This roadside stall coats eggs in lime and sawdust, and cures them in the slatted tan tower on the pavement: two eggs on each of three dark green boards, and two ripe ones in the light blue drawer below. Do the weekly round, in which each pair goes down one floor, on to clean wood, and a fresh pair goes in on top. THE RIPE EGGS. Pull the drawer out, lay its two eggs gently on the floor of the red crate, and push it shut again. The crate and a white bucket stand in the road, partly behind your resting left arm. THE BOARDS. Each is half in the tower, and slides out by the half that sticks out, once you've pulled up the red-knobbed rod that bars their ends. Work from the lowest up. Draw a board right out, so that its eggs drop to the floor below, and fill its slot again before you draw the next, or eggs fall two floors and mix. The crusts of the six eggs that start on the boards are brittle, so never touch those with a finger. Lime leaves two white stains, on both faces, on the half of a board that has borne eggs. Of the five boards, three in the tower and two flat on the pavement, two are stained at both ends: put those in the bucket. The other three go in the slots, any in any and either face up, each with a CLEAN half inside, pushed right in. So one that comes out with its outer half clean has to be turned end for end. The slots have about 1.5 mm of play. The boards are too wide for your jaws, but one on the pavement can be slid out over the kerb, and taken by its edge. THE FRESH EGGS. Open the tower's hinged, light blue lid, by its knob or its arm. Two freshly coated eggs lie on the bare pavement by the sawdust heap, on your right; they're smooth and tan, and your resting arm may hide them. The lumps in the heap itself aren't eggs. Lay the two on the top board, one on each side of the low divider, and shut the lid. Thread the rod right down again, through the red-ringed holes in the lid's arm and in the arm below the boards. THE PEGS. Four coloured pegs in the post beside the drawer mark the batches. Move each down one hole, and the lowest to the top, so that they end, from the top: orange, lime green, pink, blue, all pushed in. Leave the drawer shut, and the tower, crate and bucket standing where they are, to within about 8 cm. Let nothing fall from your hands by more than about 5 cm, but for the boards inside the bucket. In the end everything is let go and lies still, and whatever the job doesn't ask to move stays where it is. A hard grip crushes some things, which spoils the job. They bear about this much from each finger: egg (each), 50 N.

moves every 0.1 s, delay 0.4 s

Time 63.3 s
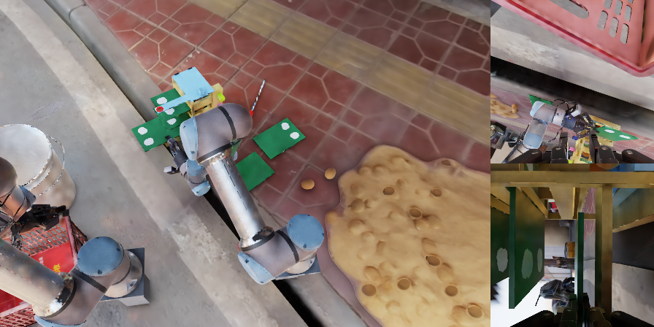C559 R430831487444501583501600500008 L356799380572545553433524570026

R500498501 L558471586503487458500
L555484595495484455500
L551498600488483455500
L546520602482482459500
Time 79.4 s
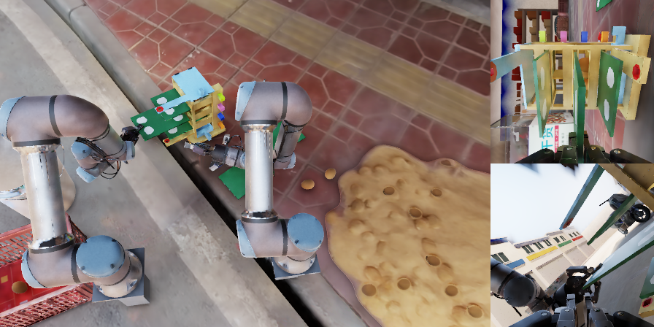C559 R455809461402489516504566575018 L403813486559504581497600498007

R530517496520488483534 L475456482486500521493
R541524497525485477526 L467444477481500528493
R554532501529482471513 L466441475480501530493
R567540505533479465500 L463438473478501533493
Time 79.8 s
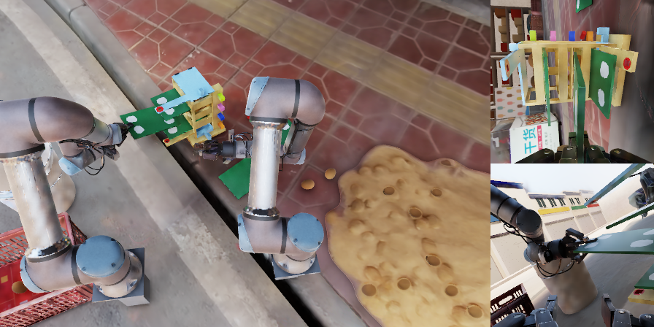C559 R464812457400506499501544590056 L395803481556523579480597486007

R580545510535477460500 L455437474476493523493
R590548515535477457500 L449438476476485513493
R598547522533477455500 L437436476477474504493
R603545526532477454500 L425434475478465499493
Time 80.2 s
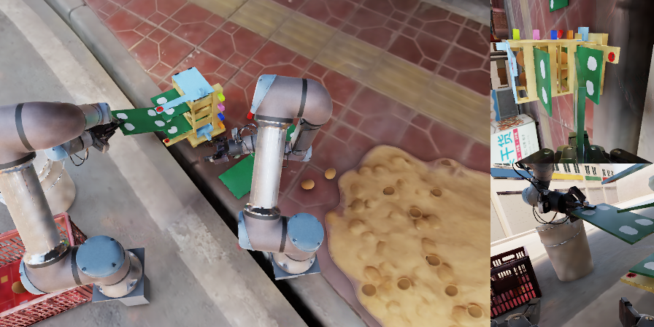C559 R473818456404526489496525597086 L388791476549545575460588473007

R608540530530478453500 L417433472480459498493
R611536532528478452500 L411432468482456498493
R612530533526478450500 L409433463484455499493
R612525533524478449500 L408434459485455500493
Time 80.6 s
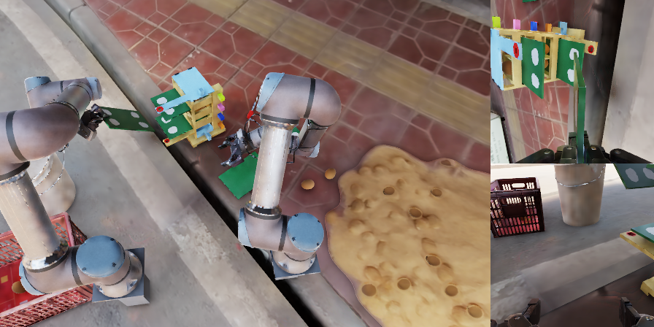C559 R493829458422560484481501598086 L376777471533566568453574452007

R606518530521479449500 L408437453486454502493
R599513526519480450500 L408439449487454503493
R579508520515483458500 L408443444487453504493
R561505513511487466500 L409446440487452505493
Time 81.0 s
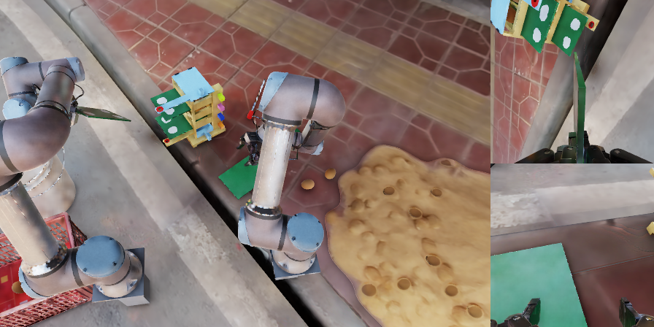C559 R519839465455589490460489591086 L355762464511576564475564428007

R539503508507491477500 L410455437486450506493
R523501504504495486500 L412463435484449507493
R512501502502497493500 L422482442483451507493
R506501501501499497500 L431497450482455507493
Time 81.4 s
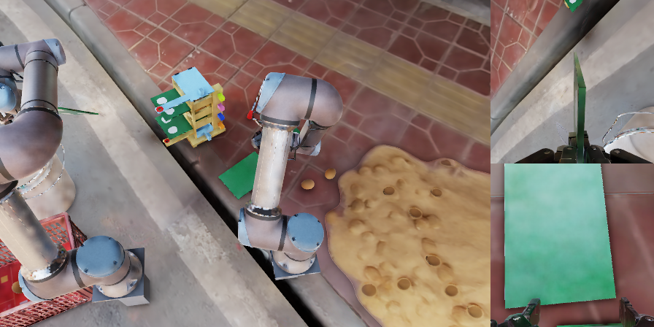C559 R543843472494600502442495582086 L333748453487583554505555417007

R503501500 L445520465480460506493
L457538477479465505493
L468558487483475504493
L477572493488483503493
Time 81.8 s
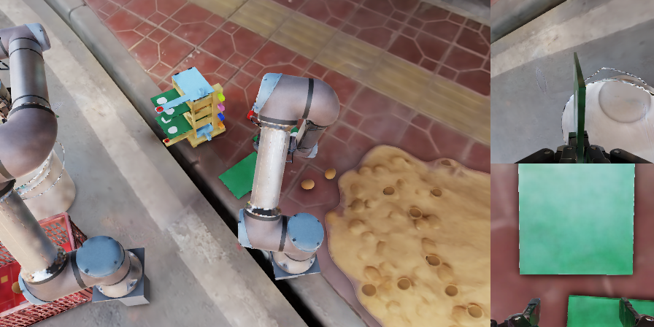C559 R550843473509599506438501578086 L312739438464588532537545419007

L482583497492491502493
L484591498496495501493
L485596498498498501493
L485598497
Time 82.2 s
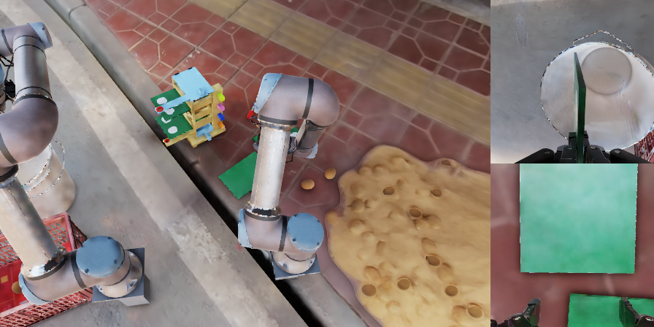C559 R551844473510599506437501578086 L300747432455589506559535427007

L486598498
L487597497
L489582498
L491568498
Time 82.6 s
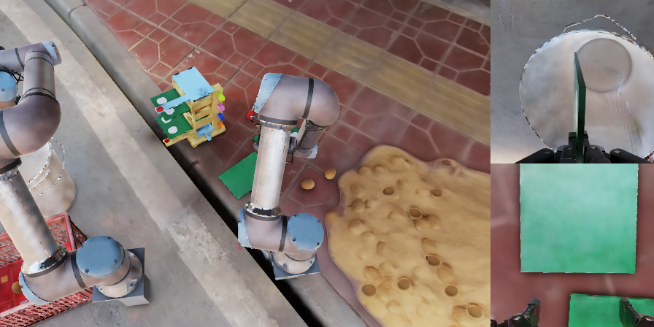C559 R551844473510599506437501578086 L296768432454589499562532429007

L494546498
L496529498
L498516499
L499508499
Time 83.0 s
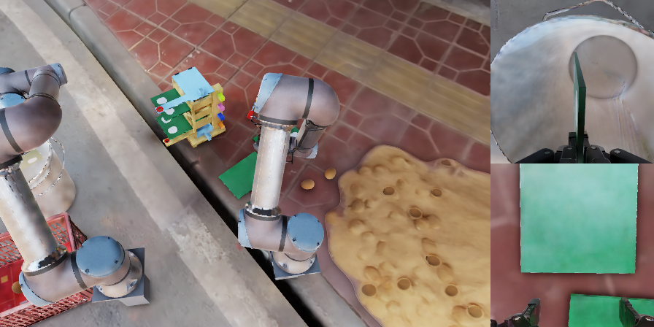C559 R551844473509599506437501578086 L293791431453588499562532429007

L500503499
hold
hold
hold
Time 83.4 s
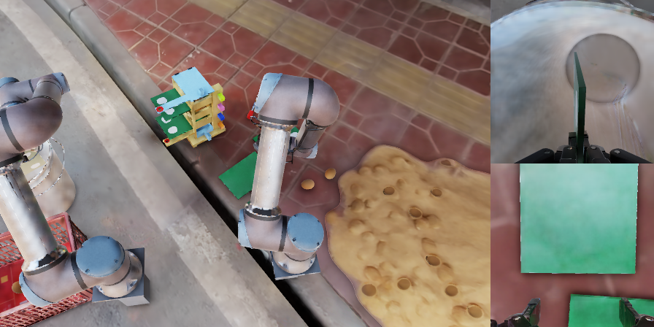C559 R551844473509599506437501578086 L292800431453588499562532429007

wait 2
R499505497 L500499500500500500533
R498510494 L500499500500500500533
R497517491 L500486500500500500533
R496524488 L500473500500500500533
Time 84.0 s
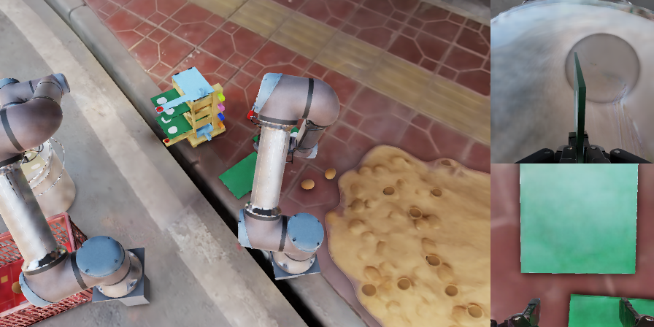C559 R551844473509599506437501578086 L292800431453588499562532429007

R497523490 L499451501500500500521
R498522493 L499431502500500500505
R499517495 L499432501
R499514497 L499438501
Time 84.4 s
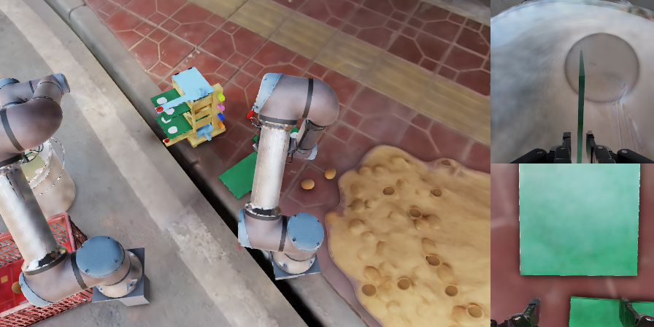C559 R550845472509599507437501578086 L292800431453588499562532429027

R499510498 L499456500
R499506499 L499472500
R500504499 L500484501
R500502499 L500491501
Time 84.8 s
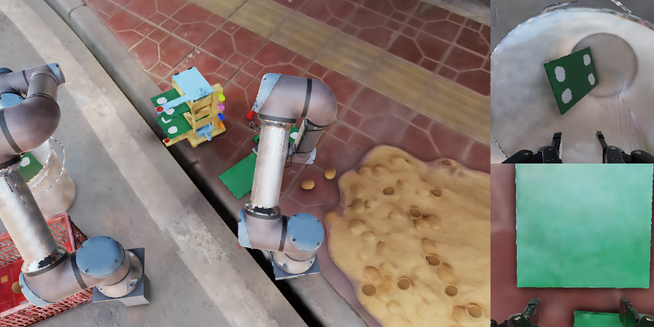C559 R550850470509599507437501578086 L292787431453588498562531428040

R500502499 L500495501
L500497501
hold
hold
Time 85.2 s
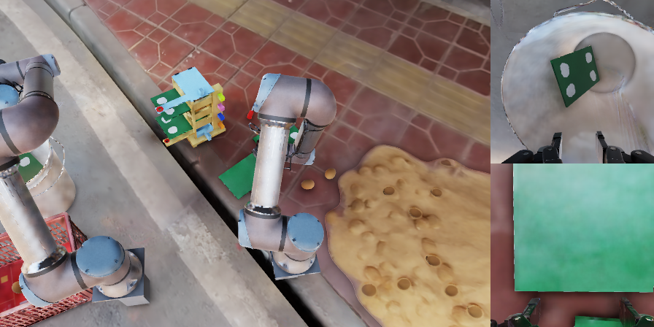C559 R550852470509599507437501578086 L292779431453588498562531428040

hold
hold
hold
hold
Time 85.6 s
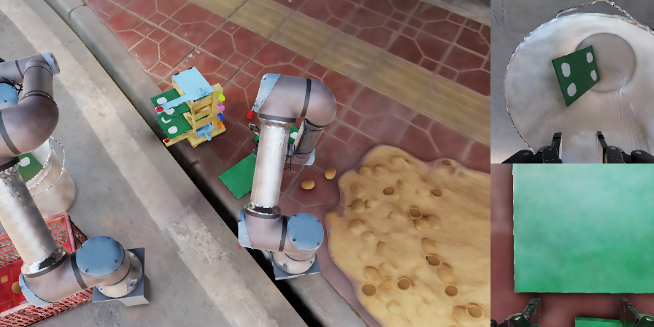C559 R550852470509599506437501578086 L292777431453588498562532428040

L511498507503502500500
R499500499 L522495513505505500500
R497500497 L546492525510510500500
R495500495 L567490535515515499500
R492500490500502500500 L584495541518520499500
R490501487500504500500 L595500544520523498500
R487501482501506500500 L601509543521524498500
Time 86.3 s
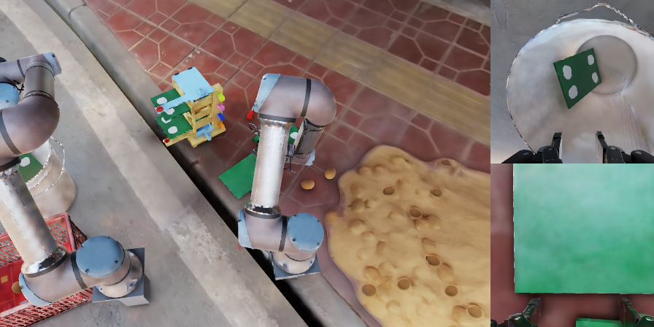C559 R550852470509599506437501578086 L294777432453588501561533428040

R485501479501507500500 L604517541522525497500
R481501474501509500500 L605527537521525496500
R479501471501510500500 L605534533521526496500
R476501468501511500500 L603542529520526496500
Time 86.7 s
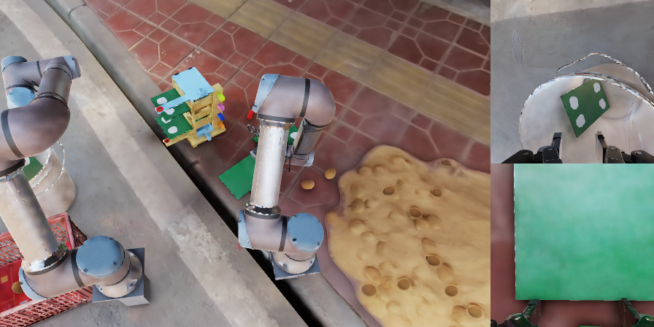C559 R548853468510599506438501579086 L312776442455587520551543425040

R474501467501512500500 L602548525520526496500
R474501468501512500500 L600554520519526495500
R474502470501511501500 L599558516518525495500
R475502473501510501500 L598561510518525495488
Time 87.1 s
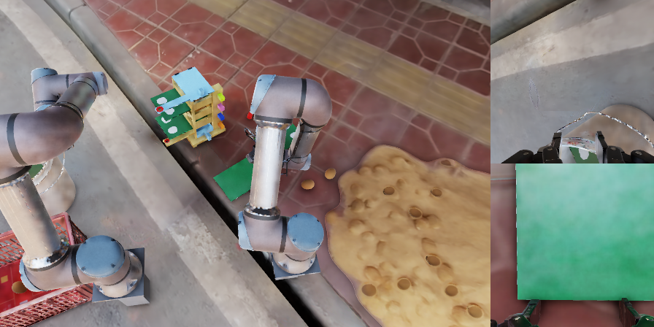C559 R544853462510599506444501583086 L337781451464582544536556425040

R477502475500510501500 L597563505518525495488
R478502476500509501500 L596565499517526495488
R500500500500500500500 L500500500500500500490
R500500500 L500500500500500500500
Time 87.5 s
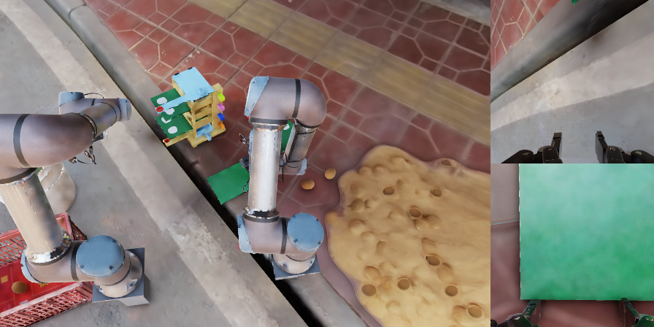C559 R538854455511599506452500588087 L361794457479575563523567429040

R504499504 L482488500497495501500
R505498505 L482487500497495501500
R505498505 L489491500498497501500
R504497505 L494495500
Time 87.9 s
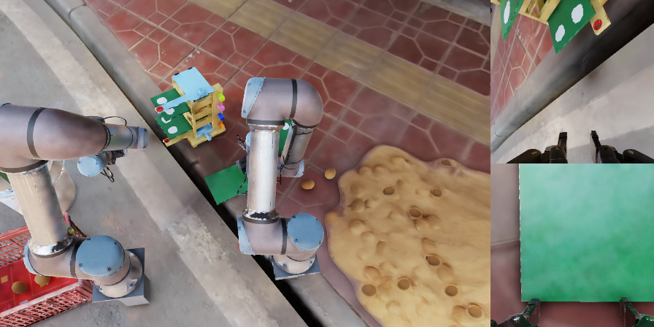C559 R535853452511599507456499590087 L380807458493567574513574434028

R502498504 L497498500
R501498502 L498499500
R501499502
hold
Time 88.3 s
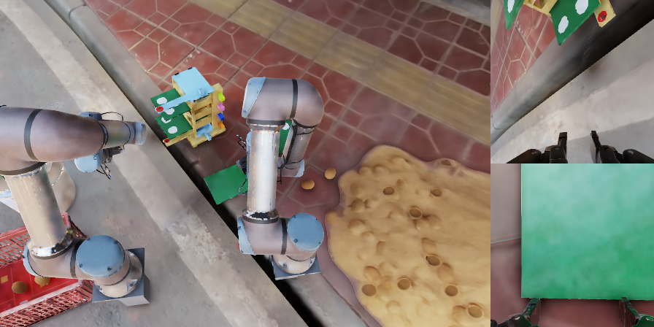C559 R536853453511599506455499589086 L376804459490568572515573433028

hold
hold
hold
hold
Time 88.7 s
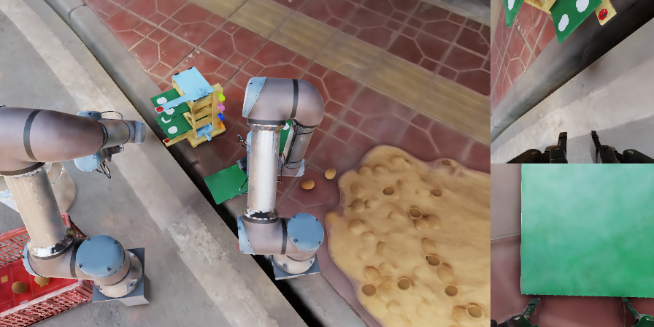C559 R536853453511599507455499589086 L376803459489569572515572433028

hold
R502501499
R505503498499501500500
R505503497
R503503497
R499503496
R496503495
R492503492
R488503489499502500500
R486503486499503500500
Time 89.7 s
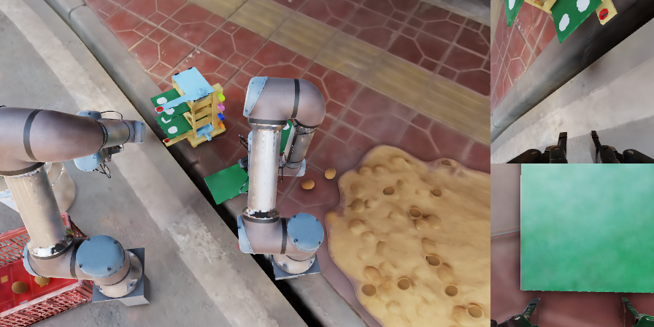C559 R537853453511599506455499589086 L376803459489569572515573433028

R484503484500505500500
R484503483500506500500
R484503482500506501500
R500500500500500500500
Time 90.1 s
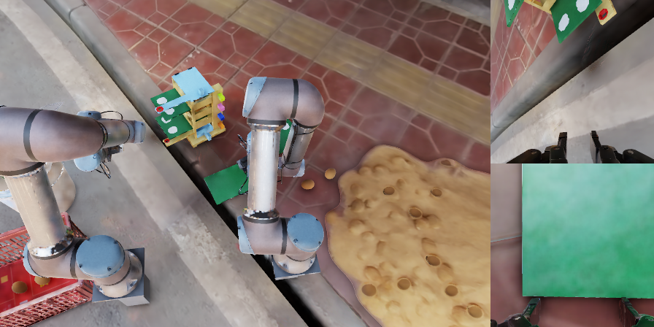C559 R536853452511599506456499590086 L376803459489569572515573433028

R500500500
R503499503
R507499507
R507499507
